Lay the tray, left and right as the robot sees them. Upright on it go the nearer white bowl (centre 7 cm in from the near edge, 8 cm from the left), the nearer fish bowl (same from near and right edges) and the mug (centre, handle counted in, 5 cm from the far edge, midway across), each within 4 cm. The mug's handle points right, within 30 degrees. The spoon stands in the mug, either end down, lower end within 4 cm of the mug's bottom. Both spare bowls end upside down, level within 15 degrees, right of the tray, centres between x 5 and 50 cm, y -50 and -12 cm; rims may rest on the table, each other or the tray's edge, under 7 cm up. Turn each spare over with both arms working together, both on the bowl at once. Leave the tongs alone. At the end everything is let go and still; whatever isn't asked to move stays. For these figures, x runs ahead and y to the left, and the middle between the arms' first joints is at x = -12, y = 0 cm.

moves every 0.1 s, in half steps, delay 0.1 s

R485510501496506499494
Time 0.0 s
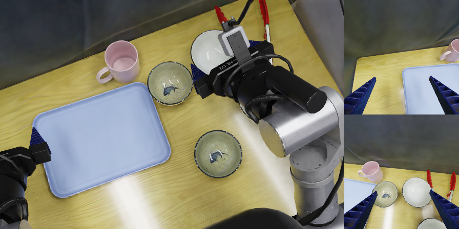C575 R523697337458559569586501552104e571691244 L420700294478560577597502526103e453692192

R467520504490512497494
R447524502488514498489e476494534
R444528505486518498492e480492542
R444532505487518496488
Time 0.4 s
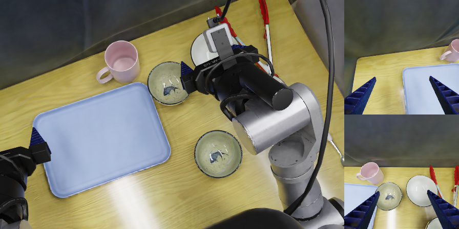C575 R517701338466564569591503541093e566691248 L420700294478560577597502526103e453692192

R440530504486516498491
R441532502484518497487e459482543
R464518501490510497491e495486542 Le500500500
R467516504494508494500
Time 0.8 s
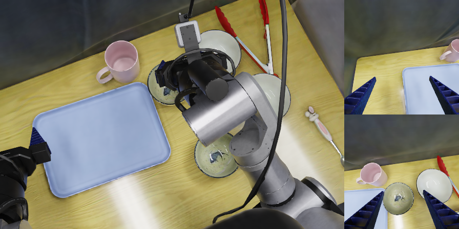C575 R506707339477572566596505529076e557688256 L420700294478560577597502526103e453692192

R458526505489516496491
R460518500492508499492e483482534 Le500500500
R468520502490510497500e488478542
R484514505495508496491e491482533 Le500500500
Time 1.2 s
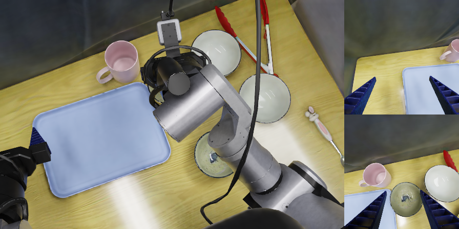C575 R500711340484576563598505519067e552684262 L420700294478560577597502526103e453692192

R464514501492510498491
R458526505487518494495
R464516501492510498500e474472534
R475516505492508498492e490472537
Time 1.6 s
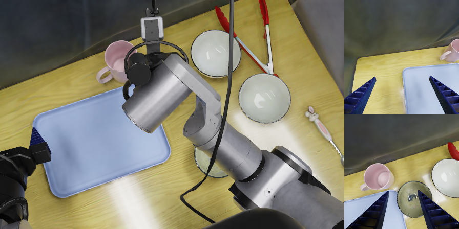C575 R492715341491581559599504510058e545679267 L420700294478560577597502526103e453692192

R477520507491512495492
R465516504492510498500
R480512502496506499500
R487508502496506499492e497474530
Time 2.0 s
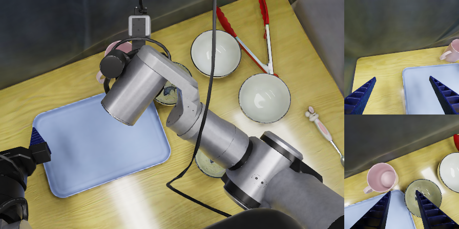C575 R487719341496584555600503503050e541674273 L420700294478560577597502526103e453692192

R483508501496506499492e497468535
R489504509499504496500
R489508503497504497500
R490506499496504499500
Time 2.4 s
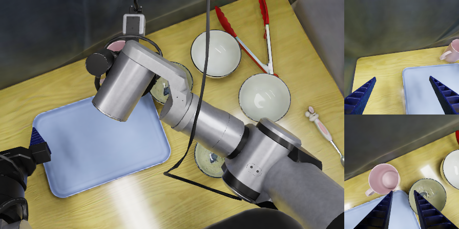C575 R484720342499585553600502498043e539669277 L420700294478560577597502526103e453692192

R489506501496504501500e497476522
R489506501e500474527
R496502507501504496500
R494504500
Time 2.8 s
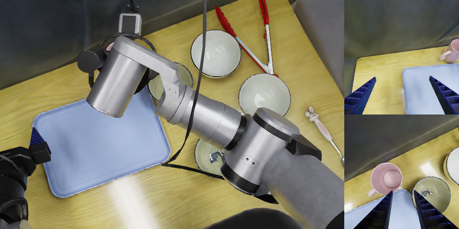C575 R482722342501586550600502495043e538665280 L420700294478560577597502526103e453692192

R496500501
Re507492511
Re507492511
R503498503
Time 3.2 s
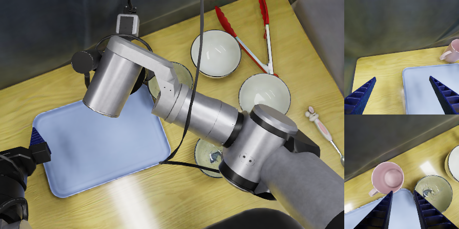C575 R481722342502587550600502494043e537664281 L420700294478560577597502526103e453692192

hold
hold
hold
hold
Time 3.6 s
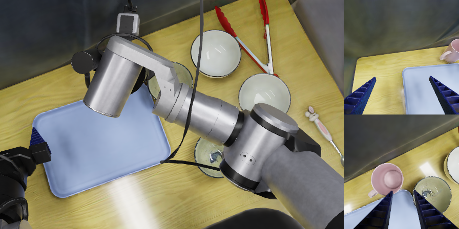C575 R482722342502586550600501494043e537664281 L420700294478560577597502526103e453692192

hold
hold
hold
R499516510
R500530519
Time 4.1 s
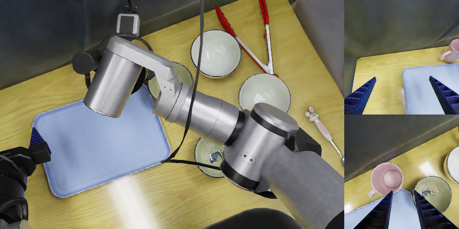C575 R481722343502586550600502494043e537663281 L420700294478560577597502526103e453692192

R503542522
R501544523e493480510
R501546523e488476511
R509540530
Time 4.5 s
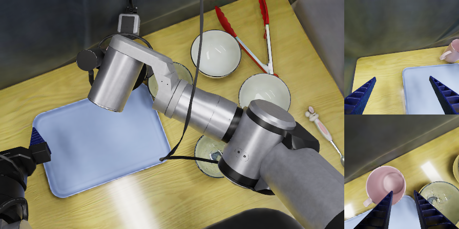C575 R481731347501587550600502494043e535661282 L420700294478560577597502526103e453692192

R505526516
R501510503498500499460
R498500499500498500460
R498500499500500500474
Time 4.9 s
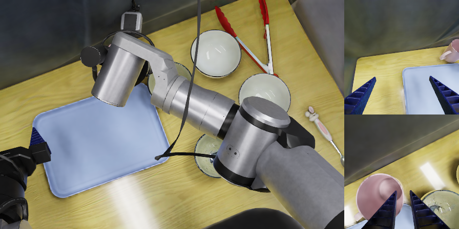C575 R482735350502586550600501494017e533659282 L420700294478560577597502526103e453692192

R500502500500500500494
R503504499500500500495
R503502499500500500495
hold
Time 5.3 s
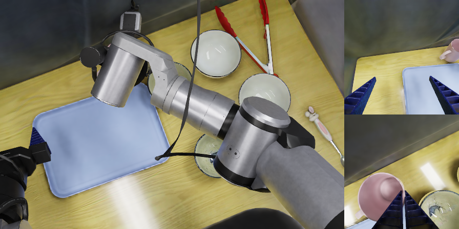C575 R481734350501586551600502495006e533659282 L420700294478560577597502526103e453692192

R497488495
R494474492
R487458494
R485452493e508480520
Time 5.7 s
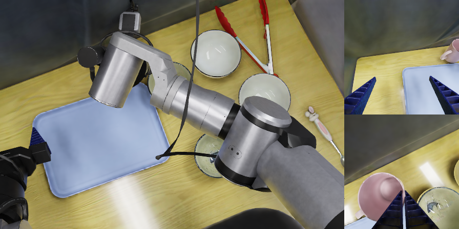C575 R482732349502587550600500494006e534659283 L420700294478560577597502526103e453692192

R488466498e505480516
R496484507
R497496503
R497496501
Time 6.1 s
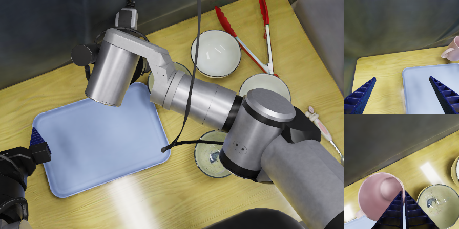C575 R480727348502587550600501494006e535657285 L420700294478560577597502526103e453692192

R496496501
R496496501
R497496501
hold
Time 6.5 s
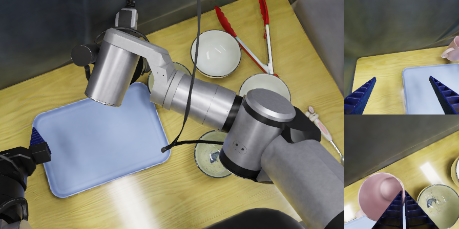C575 R480727348502587550600501494006e535657285 L420700294478560577597502526103e453692192

hold
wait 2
R497500489500488500495
R495502477500476500495
R496506467498468499495
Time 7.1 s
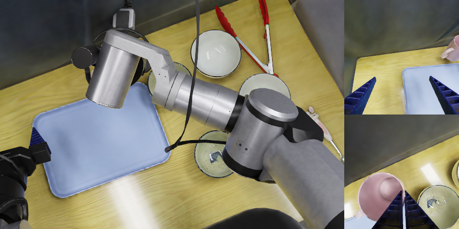C575 R479726347498586551600502501006e537658286 L420700294478560577597502526103e453692192

R493504462498464499495
R493502464500464500495
R492502466500464500495e546506515
R491500470499462502495e543500516
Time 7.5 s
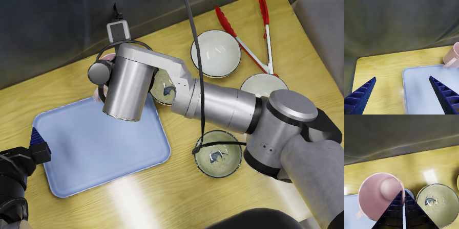C575 R477726340486586548596501527006e547662287 L420700294478560577597502526103e453692192

R492496474500462500495
R490498472498464499495
R490498474500464500495
R490500480500464500495
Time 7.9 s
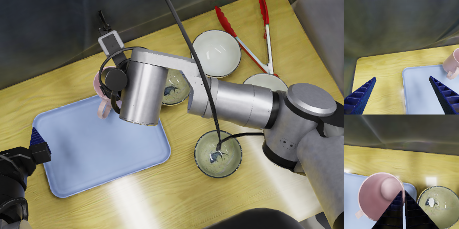C575 R475725334473586542585501553006e554662289 L420700294478560577597502526103e453692192

R490502480498464499495
R490502484500464500495
R490502486499464502495
R492506487498464499495
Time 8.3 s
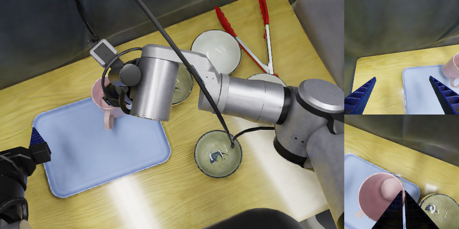C575 R472725330462586533567501575006e558661291 L420700294478560577597502526103e453692192

R491508489500464500495
R489510494500466500495
R490514497498466499495
R490516499500466500495
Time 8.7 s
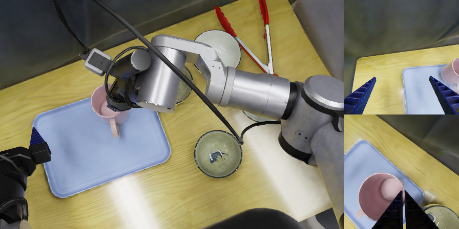C575 R469727327454586521543501590006e560660292 L420700294478560577597502526103e453692192

R490516499500466500495
R494510498498480499495
R499510504500494500495
R498512499500494500495e492510491
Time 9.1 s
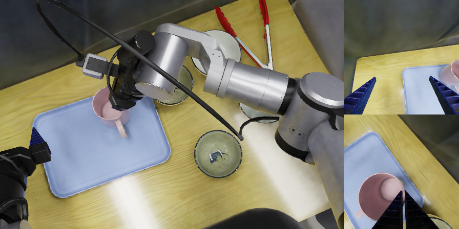C575 R468729327451587512524501597006e558658292 L420700294478560577597502526103e453692192

R497514497498494499495
R498514499497496501495
R498514499497496501495
R499512497498494499495
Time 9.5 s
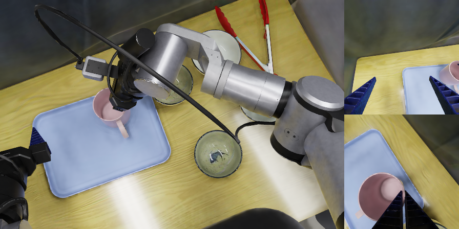C575 R467732327451587509519501598006e556660291 L420700294478560577597502526103e453692192

R498510499
R497504501
hold
hold
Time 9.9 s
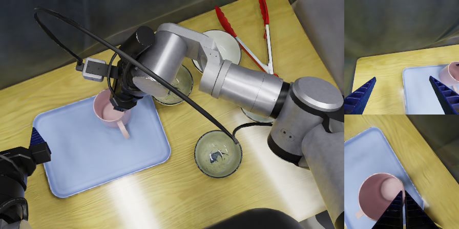C575 R467733327451587508517501598006e555660291 L420700294478560577597502526103e453692193

hold
R501502498499500502525 L516510509494508500493
R501502498499500502525 L533520521487516500493
R513482498500500500517 L545526531483524501487e439484527
R523462499 L550528533481526500490e427478531
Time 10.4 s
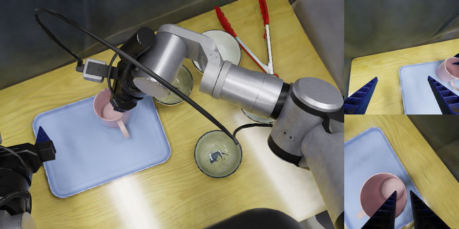C575 R467733327451587507517501598029e557660291 L425702297484565575598503518095e450691196

R539458498499504502500 L550532533479526501485
R552464494497508501500 L554532534479526500490
R564482497496512501500 L550530533479526500486
R566494498495514503500 L550530533479526500490e461470555
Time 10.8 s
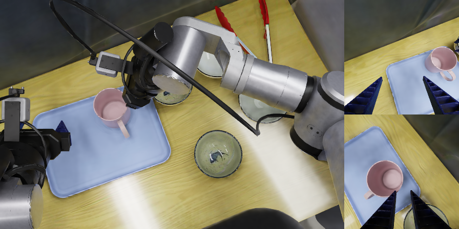C575 R477726327451587509522502598029e567659293 L436709304498575566600504498077e440687205

R570504499495516503500 L550530535480526502485e461466557
R568504499495516503500 L548532532480528502489
R568502499496516501500 L553532532479528500485
R570502499496516501500 L550532533479524501490
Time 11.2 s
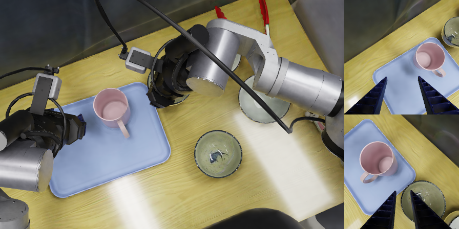C575 R491726327451586512533506594029e580660291 L446715311510584553597503478058e435681217

R568502499495516503500e559510473 L550530533481524500486
R570504499495516503500e559510468 L547528530481524500490e498456565
R570504499495516503505 L524516516487512500495e488466538
R571502502496518501505 L501504504
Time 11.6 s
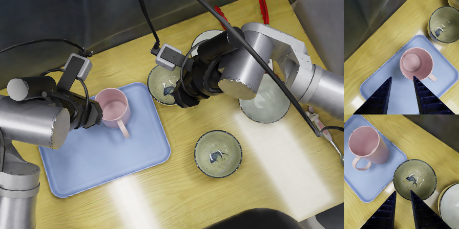C575 R505726327451586514544510589030e593660286 L457721317518590539592498462042e436675230

R569502501497518501500
R568502499497516503500
R570504497495516503500
R570504499496516501500 Le485490500
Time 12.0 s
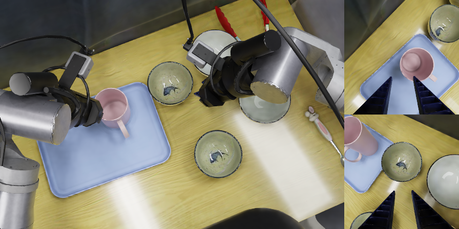C575 R520727327452586518555514582034e604658280 L456721317518591538592498461042e435673231

R569504501496516501500 Le484490499
R569502501495518503500
R571502500496518501500
R571504500496516501500e537488464
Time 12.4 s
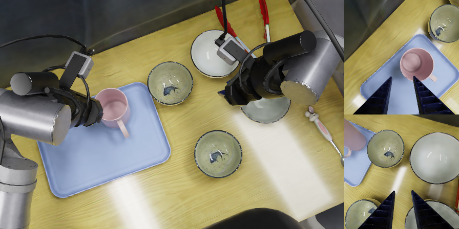C575 R534728328454586521565517574034e614654274 L456721317518591538592498461042e434672231

R570504499495516503505e535490463
R571504500495518503505
R573504502496518501500
R573504502496518499500
